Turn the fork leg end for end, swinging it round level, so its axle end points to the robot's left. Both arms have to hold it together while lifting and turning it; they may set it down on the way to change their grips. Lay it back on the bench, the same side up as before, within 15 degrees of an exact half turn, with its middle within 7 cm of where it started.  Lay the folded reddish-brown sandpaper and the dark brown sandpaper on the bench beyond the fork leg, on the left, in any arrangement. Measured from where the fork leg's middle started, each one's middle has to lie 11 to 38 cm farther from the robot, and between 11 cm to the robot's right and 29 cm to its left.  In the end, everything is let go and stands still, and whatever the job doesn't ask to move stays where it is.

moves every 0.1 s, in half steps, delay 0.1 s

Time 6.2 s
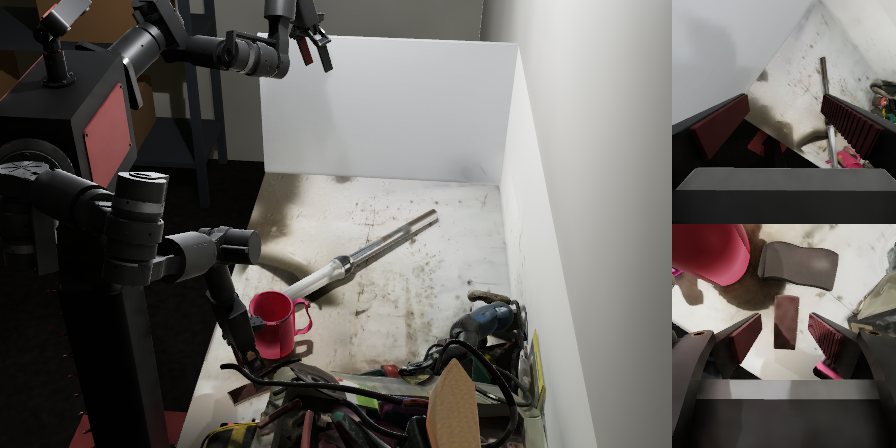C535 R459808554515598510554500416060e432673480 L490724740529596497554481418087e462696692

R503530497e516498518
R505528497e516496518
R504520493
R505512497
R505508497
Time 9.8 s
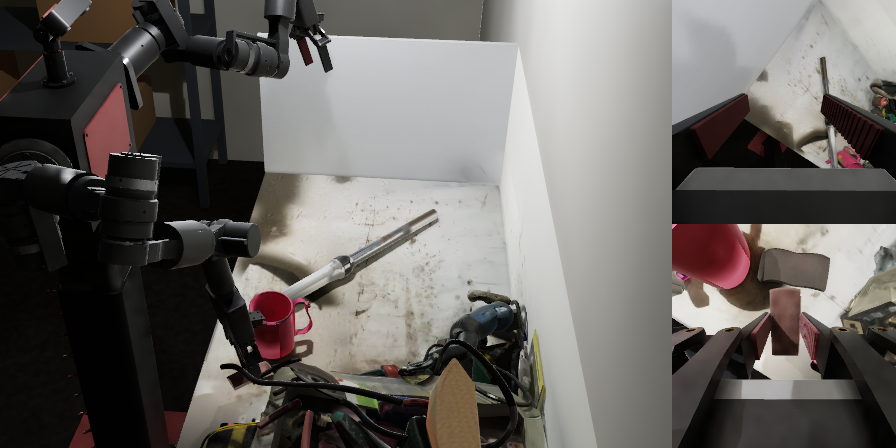C535 R460803553516598509552500415037e431667482 L490724740529596497554481418087e462696692

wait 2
R514498503500500498500e502502500
R543494517500496494500e512506509
R583486537500490485500e527512523
R621476561501486480500e538520536
R647466586502482476500e548528547
R665456607502484474500e557538560
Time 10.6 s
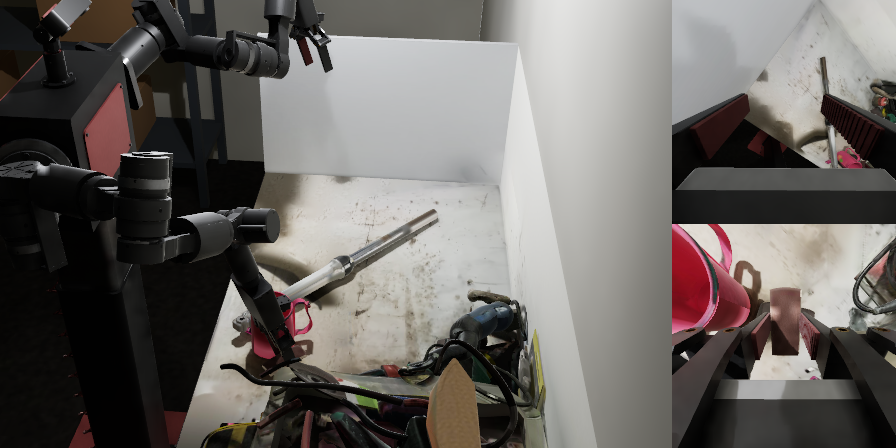C535 R485797565529595512560492420037e438671489 L490724740529596497554481418087e462696692

R670446627505484472500e561548571
R666440643509486473500e559558579
R657438647510492476500e555566586
R643438647511496480500e551574593
R621452635511498488500e542582597
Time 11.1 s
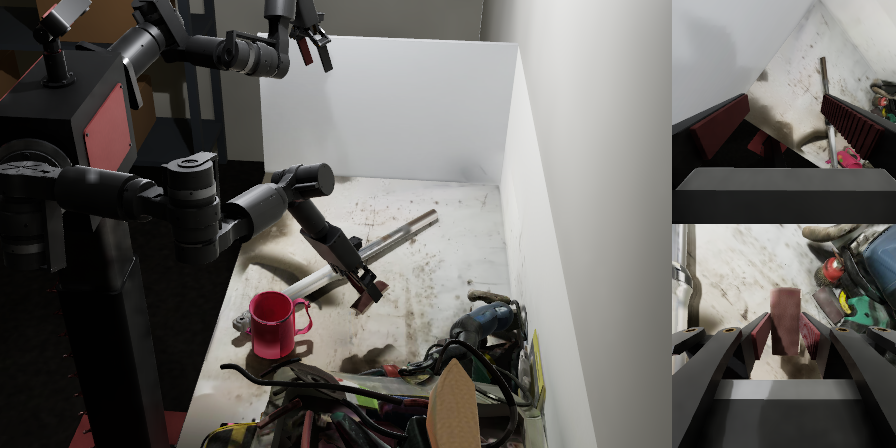C535 R527781601548585522565481427037e451686509 L490724740529596497554481418087e462696692

R602470618514504495500e530584596
R579498596514510501500e520586594
R555524578512510509500e510584591
R531550559512512517500e501580587
R508572541511512521500e493574577
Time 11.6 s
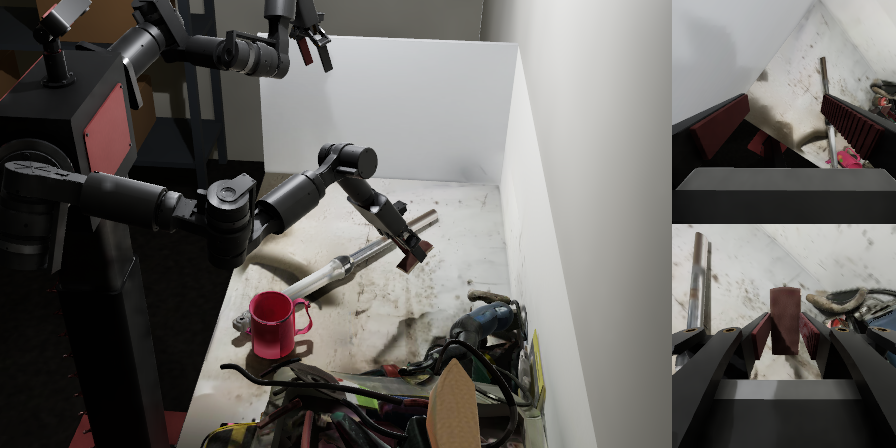C535 R547782624547584527561491421037e457706532 L490724740529596497554481418087e462696692

R488584530507510522500e489564569
R474586522506510524500e486554563
R467578518504506524500e485544550
R468562513501504519500e488530538
R478538507501504511500e493518519
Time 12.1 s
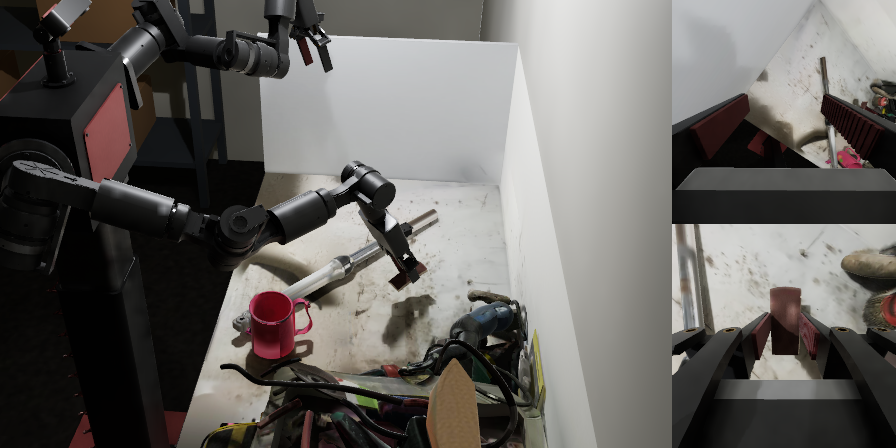C535 R542801629532590528556506418037e454718546 L490724740529596497554481418087e462696692

R491516504e497508503
R500504500
hold
hold
hold
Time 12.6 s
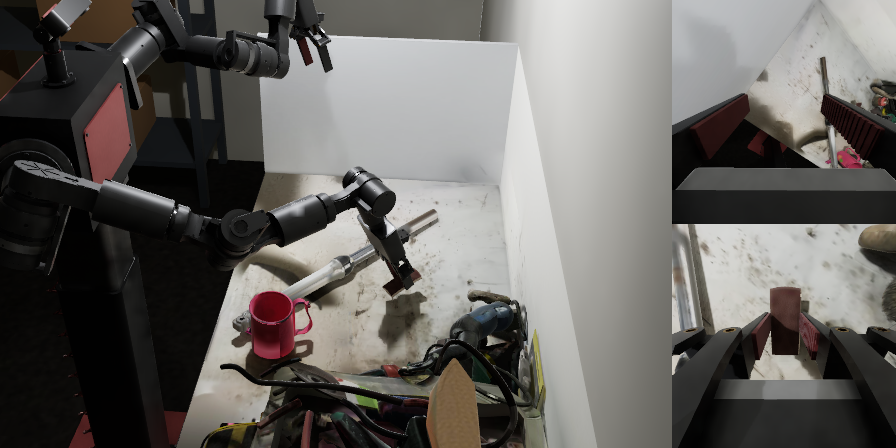C535 R540804629531591528556507417037e453720549 L490724740529596497554481418087e462696692

hold
R502512500
R505524503
R505528505
R505526505
R503516503
R501510502
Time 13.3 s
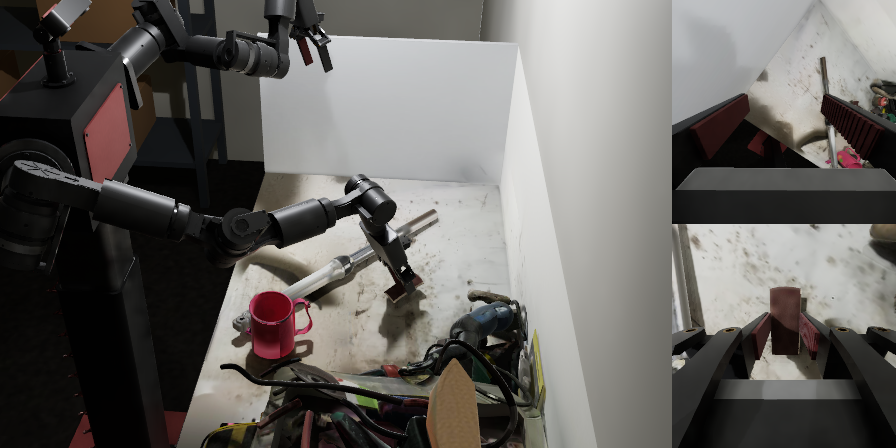C535 R541809630531591528556507417037e453721552 L490724740529596497554481418087e462696692

R501508502
R500508502
R500506500
R502502500500500500524
R500500500500500500524
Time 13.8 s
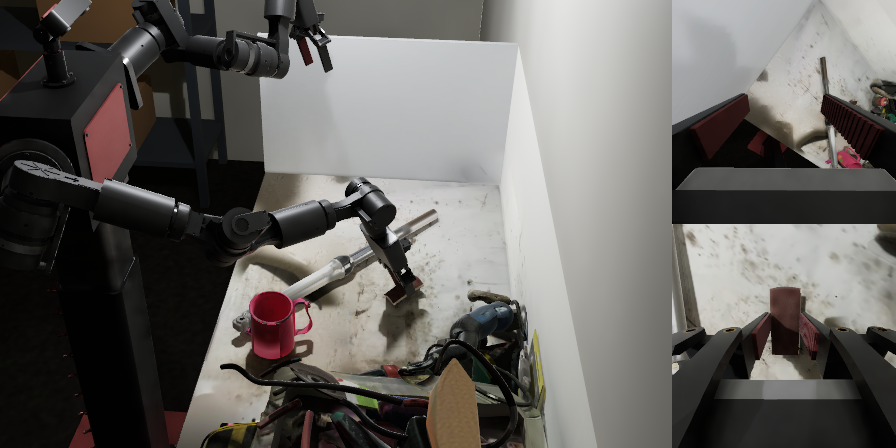C535 R542811631531591528556507417042e452722553 L490724740529596497554481418087e462696692

R500500500500500500518
hold
hold
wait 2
R499488498
R495478495
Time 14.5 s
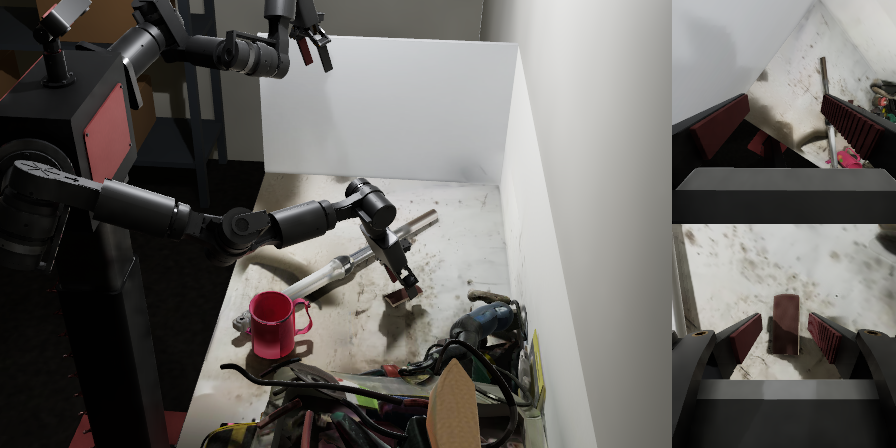C535 R541810631530591529556507418059e452721552 L490724740529596497554481418087e462696692

R495472495
R496472493
R495472495
R496472493
R495472495
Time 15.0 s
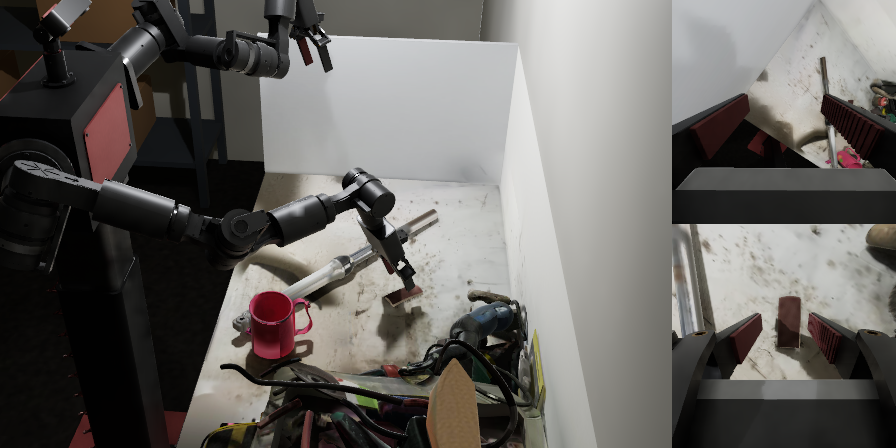C535 R539803630530591529556507418059e453720549 L490724740529596497554481418087e462696692

R497482495
R499494498
hold
hold
hold
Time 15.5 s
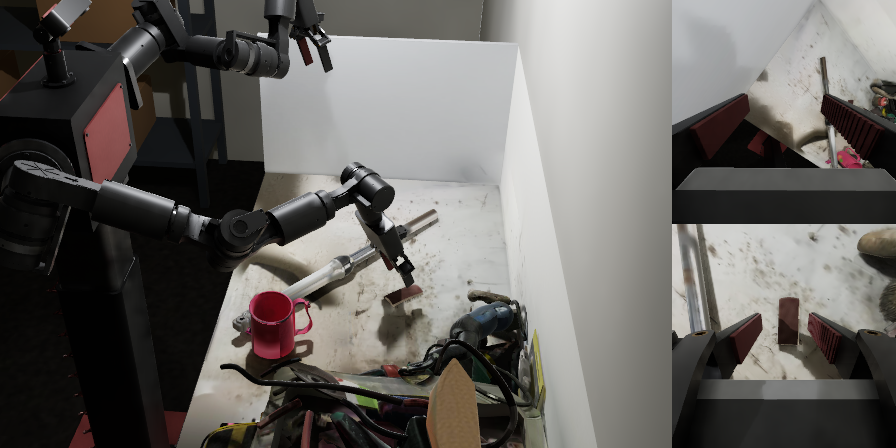C535 R539801630530591529556507418059e454720546 L490724740529596497554481418087e462696692

R499500496e501502496
R493504486500494502500e500506484
R488508472500488502500e500512469
R482512458500484502500e498518452
R475516442499476504500e495524439
R468516430499472504500e491526428
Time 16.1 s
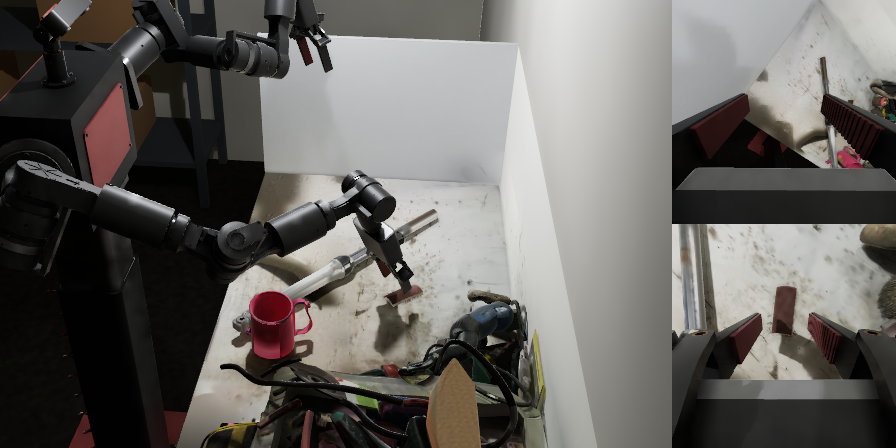C535 R535803622525591532568507427059e453723537 L490724740529596497554481418087e462696692

R462514420500470502500e486526416
R454512410500464500500e480524406
R446510404498460500500e475522403
R437510396496458499500e469518402
R429502398497456497500e465512401
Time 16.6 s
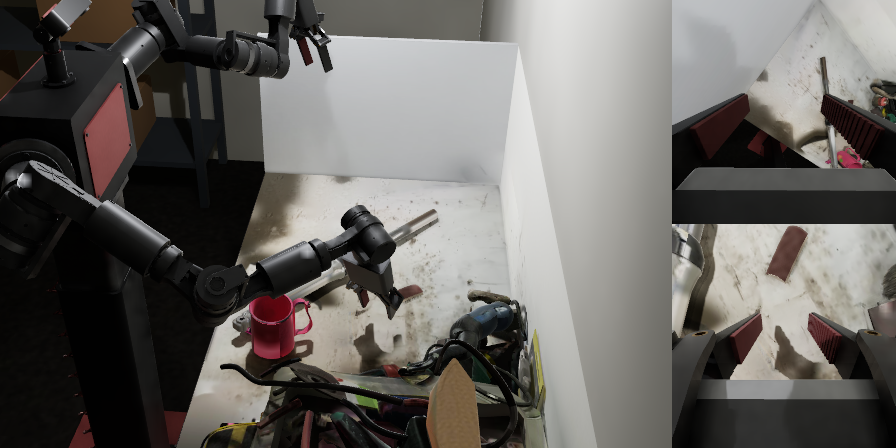C535 R522805600512592538590506456059e448728515 L490724740529596497554481418087e462696692

R419502395497454497500e459504399
R414498400495452495500e458498405
R410496405495452495500e456492413
R408496413495452497500e460486422
R410496422494454499500e461482433
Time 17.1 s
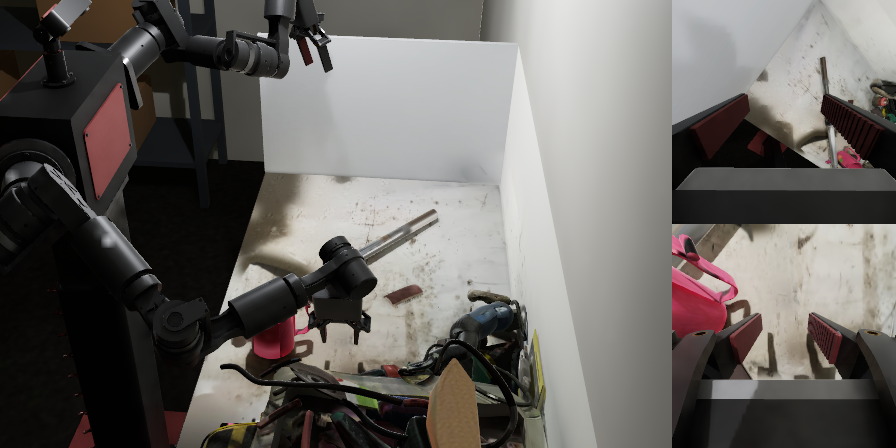C535 R499804575499593537600500502059e438728492 L490724740529596497554481418087e462696692

R415494429494458499500e465480442
R422492439496464499500e469480451
R436494451496470501500e475482461
R451496465498478501500e484486475
R472498481498488500500e490490483
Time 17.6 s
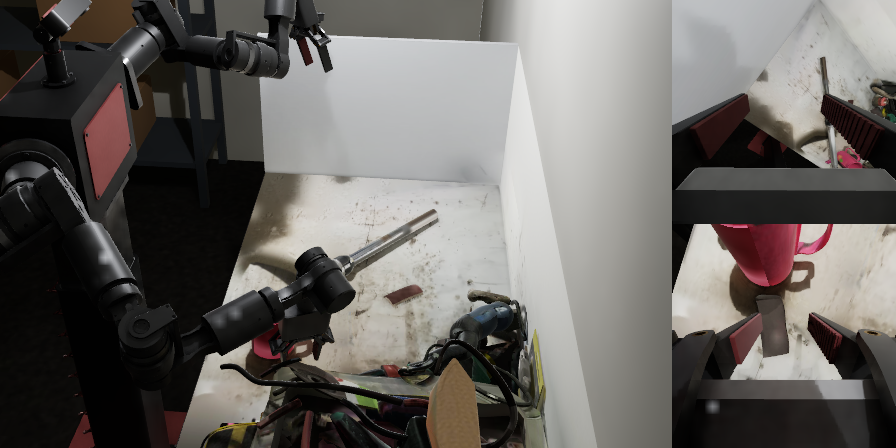C535 R481802562489594532594500534059e431724481 L490724740529596497554481418087e462696692

R490500491e496496493
hold
hold
hold
hold
R496512499502496500511
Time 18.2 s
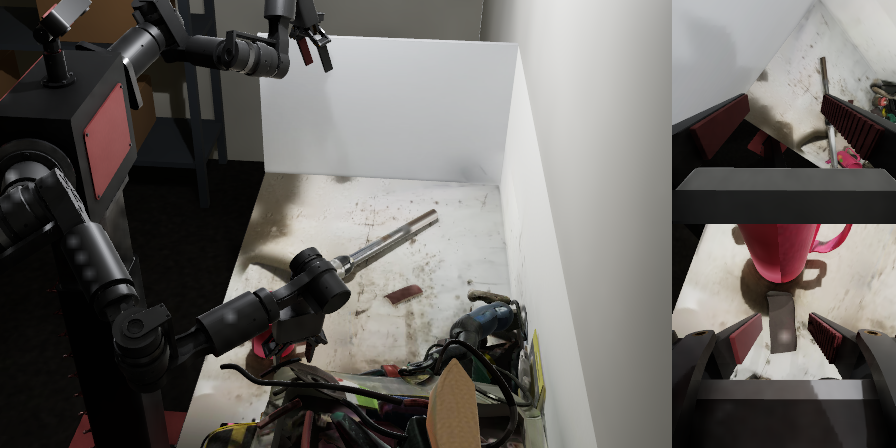C535 R479802561489594531594500535059e430724479 L490724740529596497554481418087e462696692

R494524500503490503511
R494528500503490503508
R496518501504494501500
R498518501
R498524501
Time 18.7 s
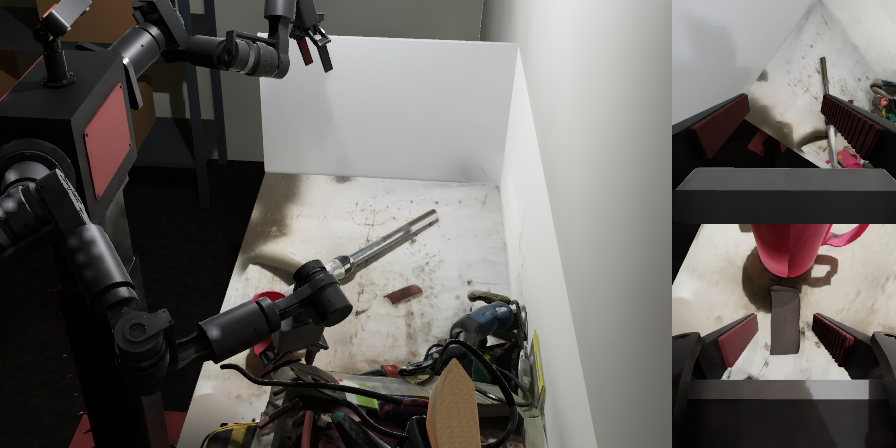C535 R478808560486593533591499542069e429726480 L490724740529596497554481418087e462696692

R499526504
R499524504
R500518502
R500512502
R500510502
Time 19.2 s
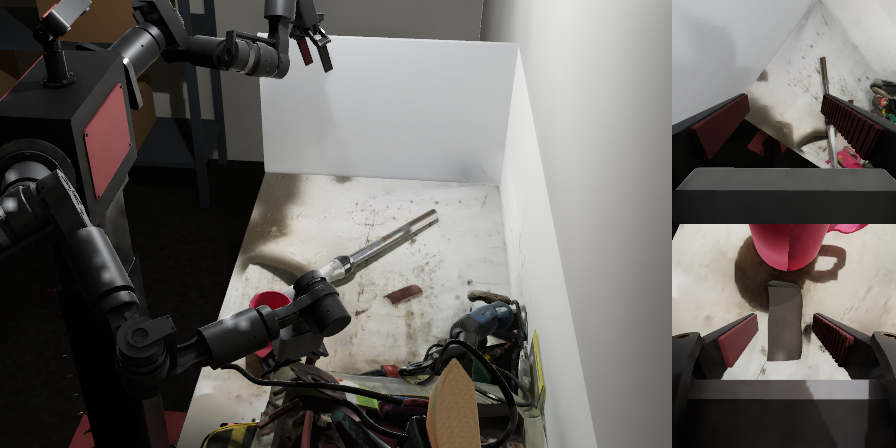C535 R478813561486593533591499541069e429729480 L490724740529596497554481418087e462696692

R500508502
R500506500
R500504500500500500495
R500502500500500500495
R500500500500500500492
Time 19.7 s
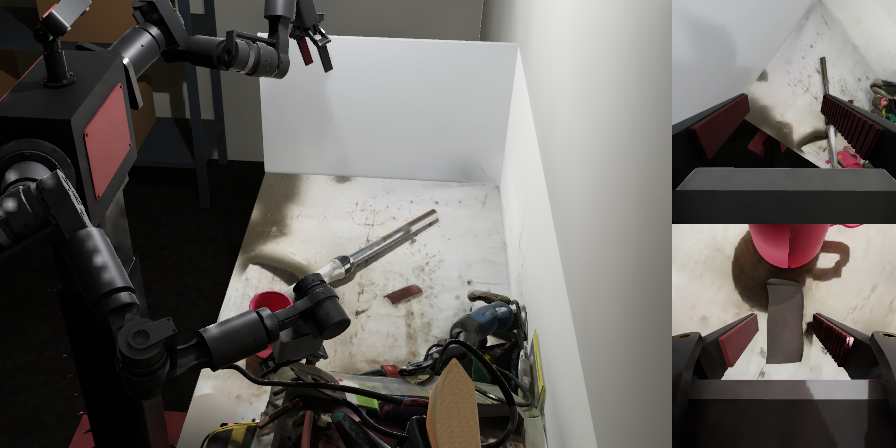C535 R478814561486593533591499542064e429729481 L490724740529596497554481418087e462696692

R500500500500500500492
R500500500500500500492
R500500500500500500492
R500500500500500500492
R500500500500500500492
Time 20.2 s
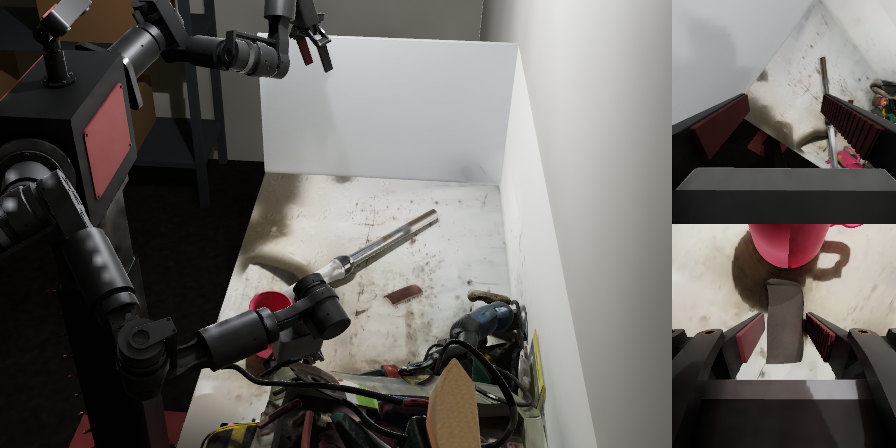C535 R478814561486593533591499542049e429729481 L490724740529596497554481418087e462696692

R500500500500500500492
R500500500500500500492
R500500500500500500495
R500500500500500500495
R500488498500500500506
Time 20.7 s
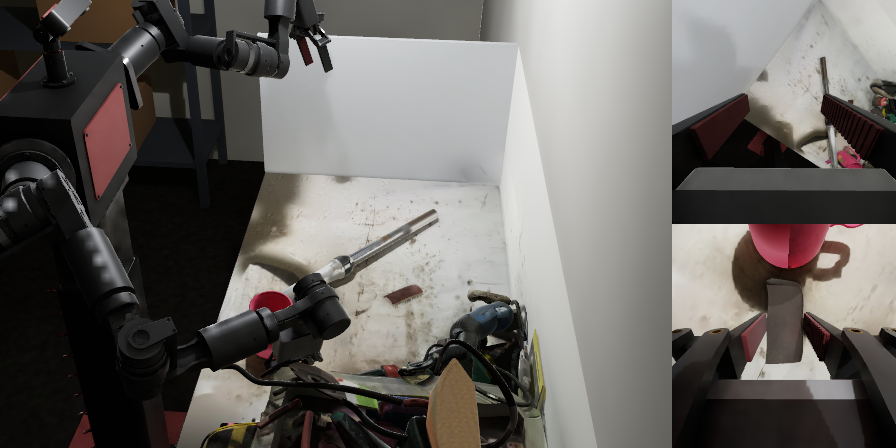C535 R478814561486593533591499542048e429729480 L490724740529596497554481418087e462696692

R503476497
R503472497
R502472499
R503470497
R503478497
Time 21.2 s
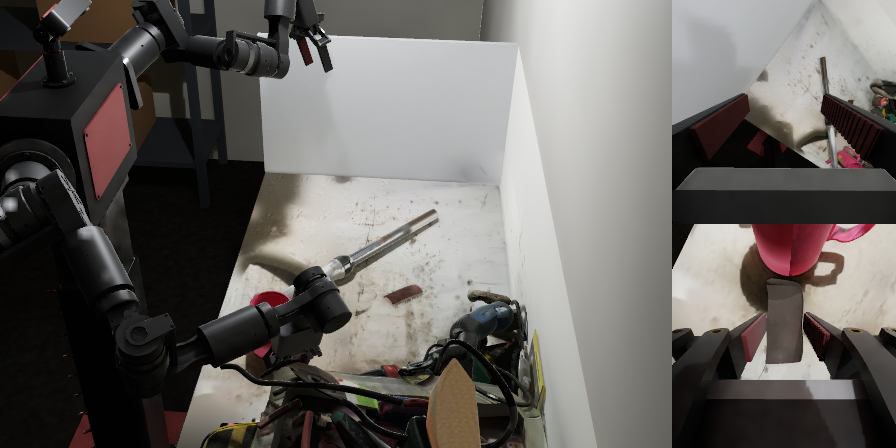C535 R477808560485593533591500542048e429727480 L490724740529596497554481418087e462696692

R500490498
hold
hold
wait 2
R522498510498508500500e509506513
R578492536499524496500e529520542
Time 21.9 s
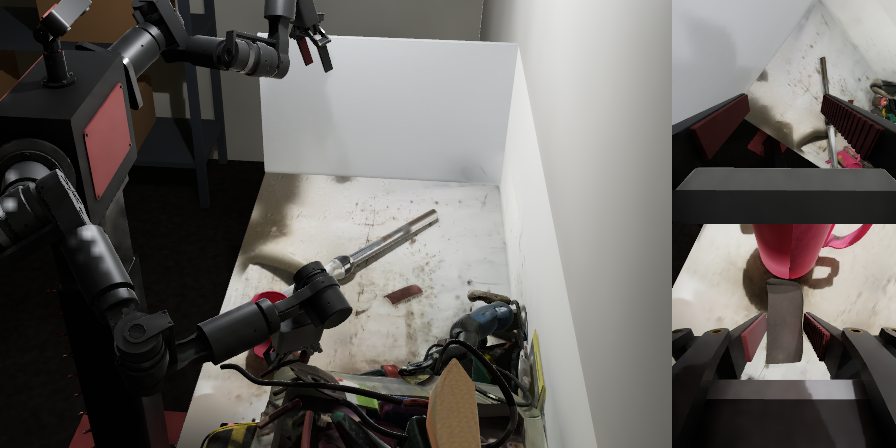C535 R479807560486594532592500539048e432727484 L490724740529596497554481418087e462696692

R639484572502542490500e550532579
R671472607504556491500e567532618
R674458636507562496500e580520652
R650452657506562501500e578500674
R611452666502554507500e566478681
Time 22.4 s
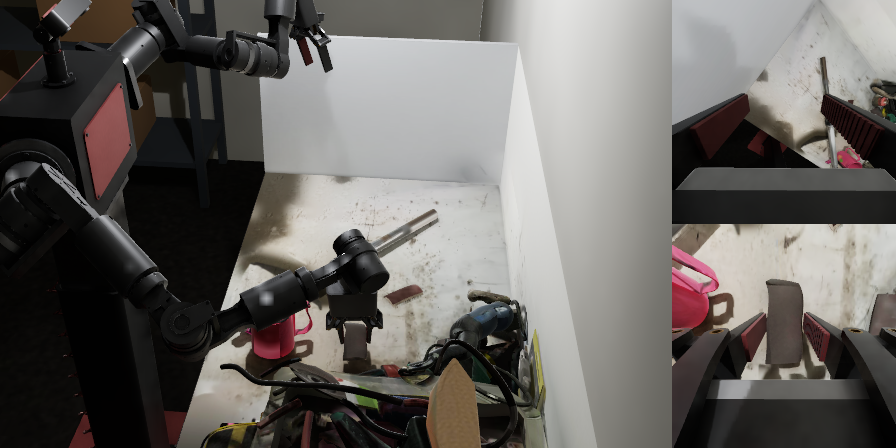C535 R519800586508593535599497487048e445730510 L490724740529596497554481418087e462696692

R566456655500542508500e547464668
R533462632499530506500e526464634
R512474583497516503500e512474583
R501490535e504488534
R500496510
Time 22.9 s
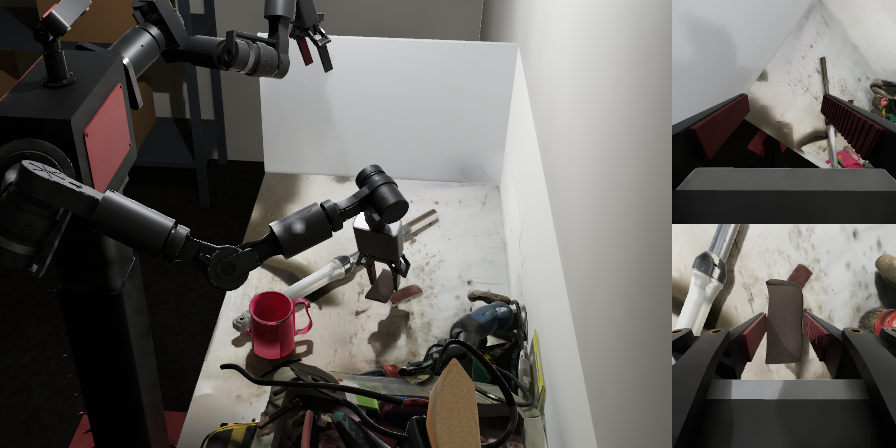C535 R529791614511594532593501463048e453725540 L490724740529596497554481418087e462696692

hold
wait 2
R510506517503506497500e498508510
R537524559508524492500e490520541
R560540606512540486500e478532581
R560546641516546484500e467536607
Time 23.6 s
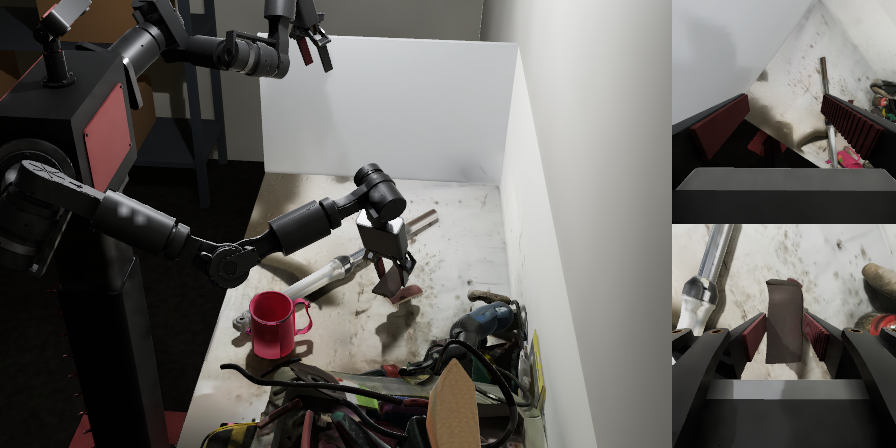C535 R538796623523591533584498446048e451727548 L490724740529596497554481418087e462696692

R541544648520544484500e458534609
R520534633519534488500e458526595
R504520590512520493500e470514563
R494508542505506497500e487504528
R495504511
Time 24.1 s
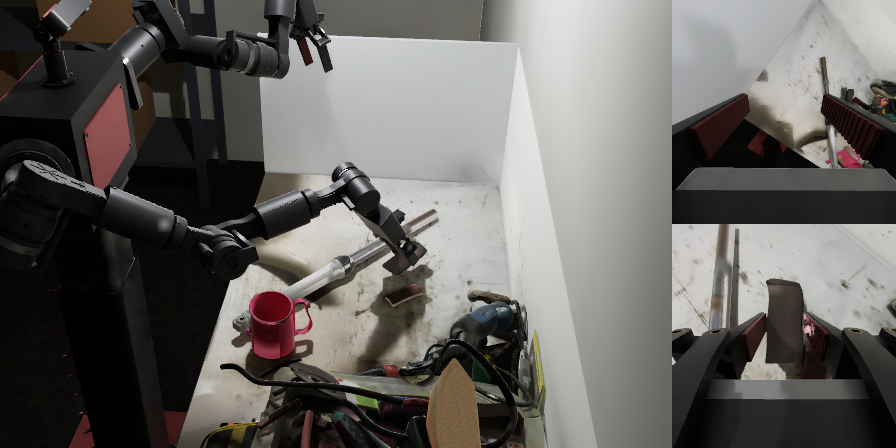C535 R543803651540584537567500426048e444733567 L490724740529596497554481418087e462696692

hold
hold
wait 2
R503510503
R507522506
R506526508
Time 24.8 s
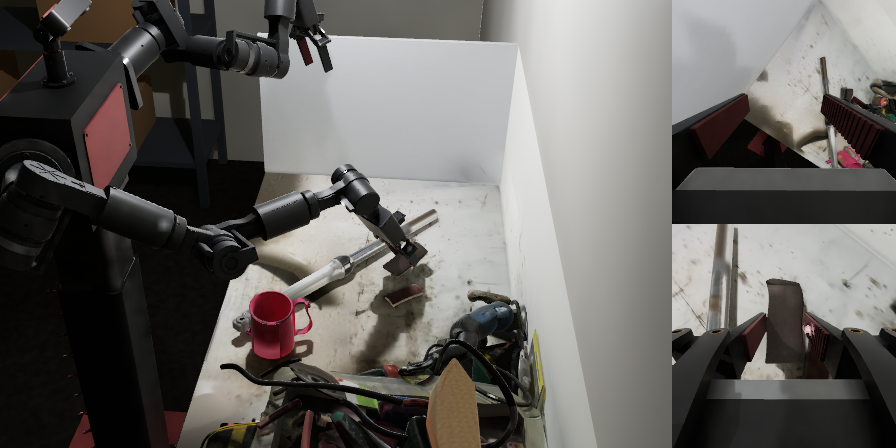C535 R544806650541584536566500425048e443733568 L490724740529596497554481418087e462696692

R506528508
R504518507
R501512504
R503508503
R501506502
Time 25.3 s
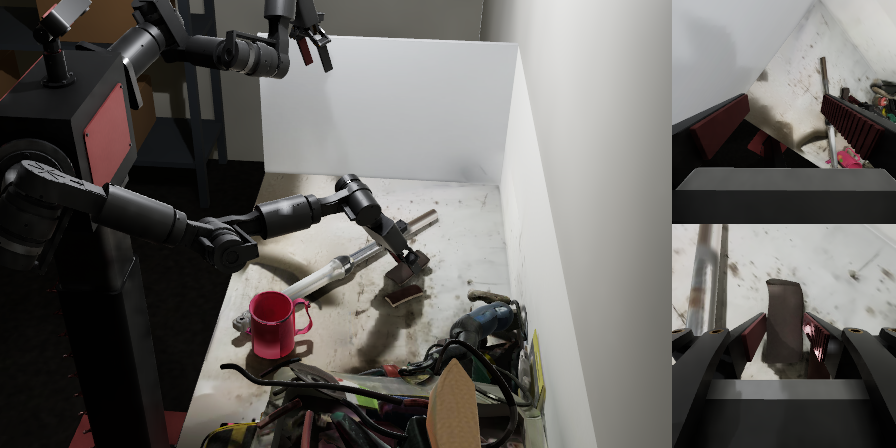C535 R546811651540584536566500425048e443731570 L490724740529596497554481418087e462696692

R502506500
R500502500500500500523
R500500500500500500523
R500500502500500500517
hold
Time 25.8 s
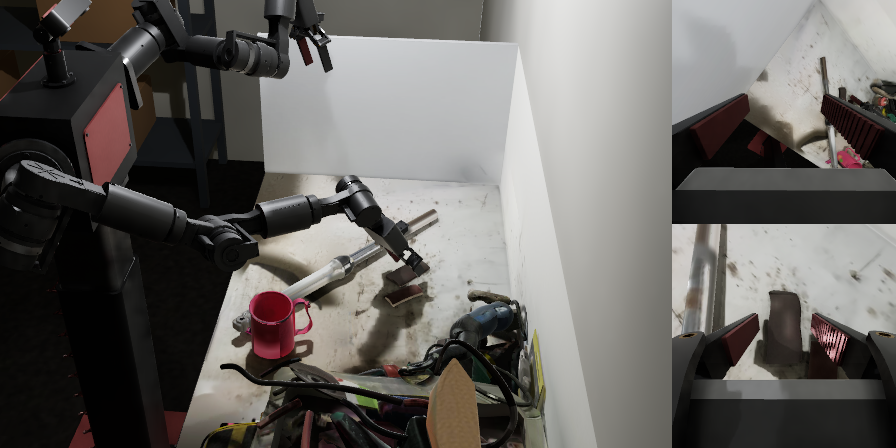C535 R546811651541584536566500425069e443731571 L490724740529596497554481418087e462696692

hold
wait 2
R497490497
R493478494
R492474492
R494472492
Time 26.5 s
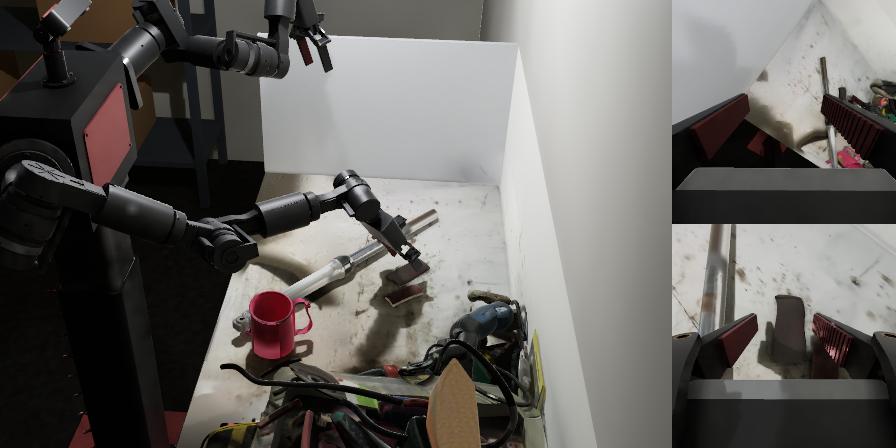C535 R544807652540584537567501426069e443732569 L490724740529596497554481418087e462696692

R494474492e507502481
R494474492e507500481
R494474490
R496478493
R499490498
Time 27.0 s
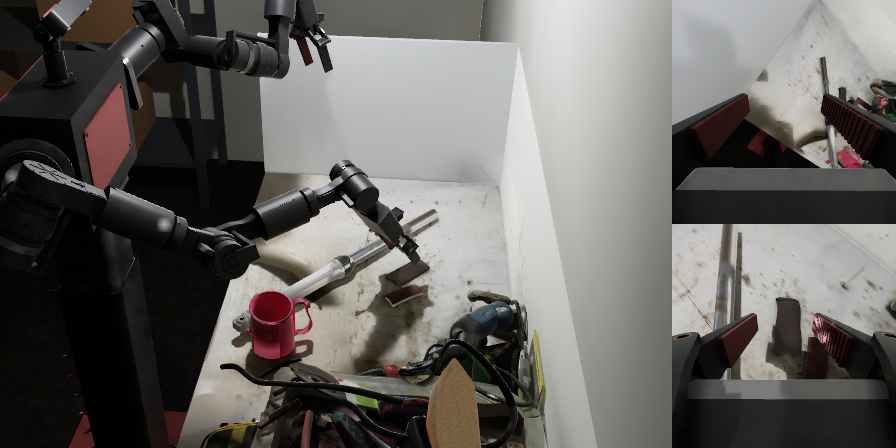C535 R542800650541584537567500426069e444733566 L490724740529596497554481418087e462696692

hold
hold
hold
R488500499501500504500e503498497
R459496498501498513500e506498485
R419490494500496523500e511496472
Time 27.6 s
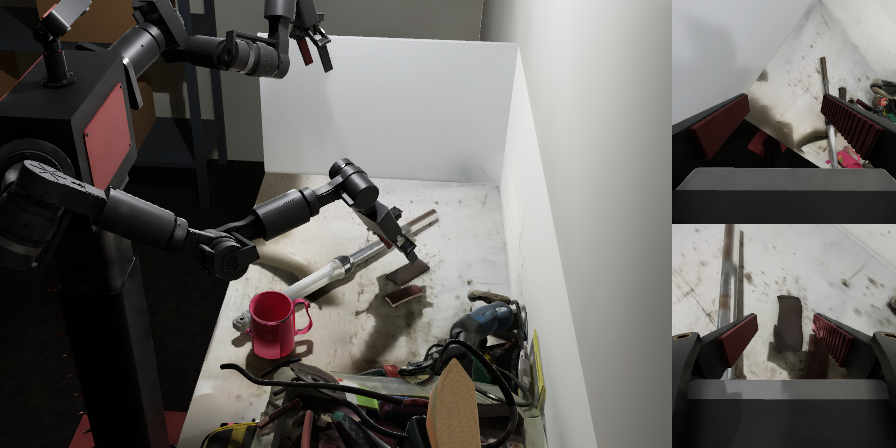C535 R538800650536585537567504426069e445733563 L490724740529596497554481418087e462696692

R384486487500494533500e514496460
R354484476497488538500e516494454
R340486462490486539500e516492452
R343488450487484536500e513492456
R371492447487486528500e510494461
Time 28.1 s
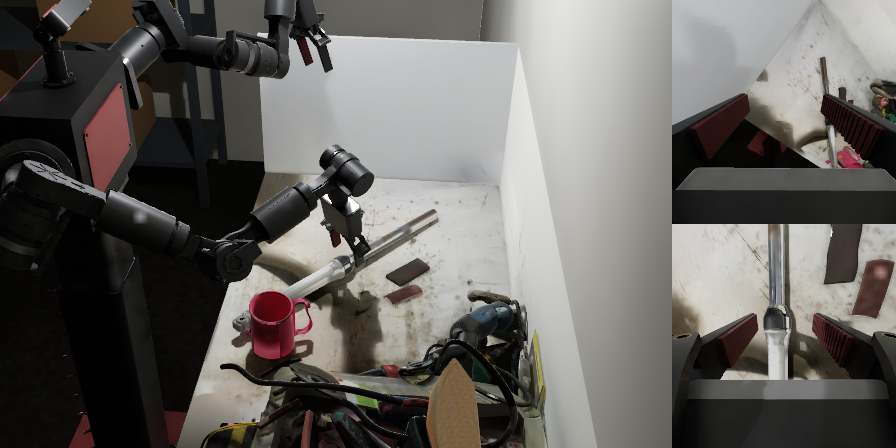C535 R500797642502594534569523431069e448732554 L490724740529596497554481418087e462696692

R420494464492492516500e506496475
R471498484497496505500e502498490
R495500495
hold
hold
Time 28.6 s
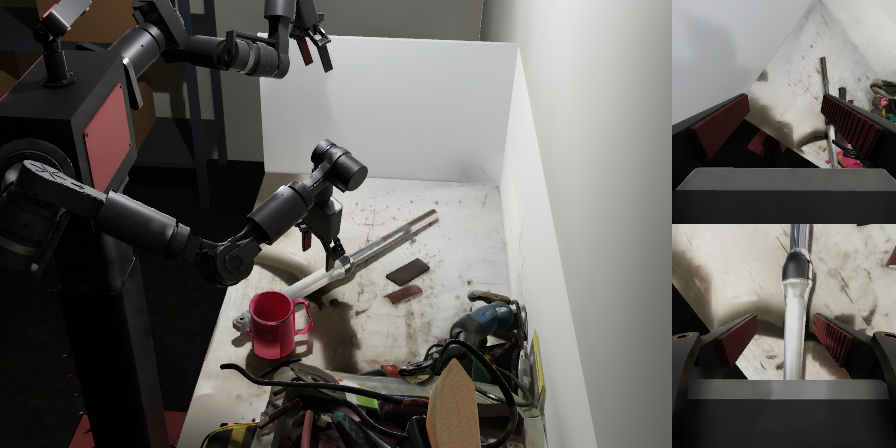C535 R490796638494595530570525433069e449732549 L490724741529596497554481418087e462697692

hold
L504500501502502499500e500502500
L514496503507508498500e500508500
L527492507514514495500e501516502
L539490510520522493500e501526504
L550488506527530492500e501534504
L560486500531536491500e499542506
L566488492535542492500e497548505
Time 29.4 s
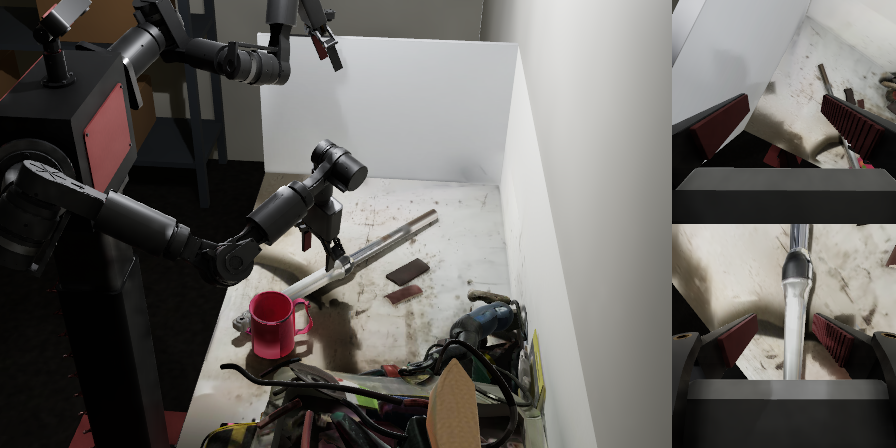C535 R490796638494595530570525433069e449732549 L501721742536593508532495405087e462704693

L571490481539548493500e496552507
L573496465542554496500e494556509
L573504448541558500500e491558510
L568518433542560504500e489558512
L559536420541562508500e486562513
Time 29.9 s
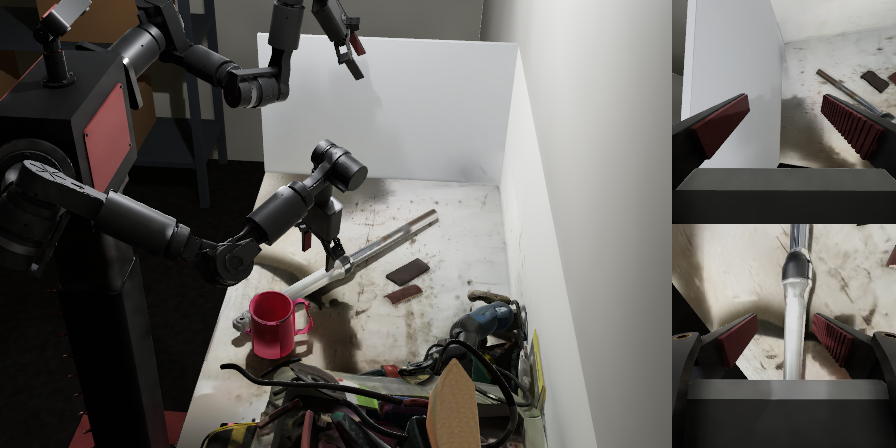C535 R490796638494595530570525433069e449732549 L520721731547586520483531406087e460717696

L548554407538564514500e484560515
L535570400537564517500e482558514
L519586398534564519500e480558514
L504600400531560524500e478556513
L488610406529556526500e478550513
